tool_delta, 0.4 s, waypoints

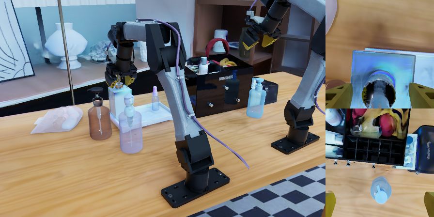R 384 199 1086, -24 87 43, 85 -2 53, 93. L -174 339 1005, -23 92 33, 82 0 57, 57. Camera 503, 0 41 91, 100 0 0

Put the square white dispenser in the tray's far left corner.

R500500500 L499500503500497500501
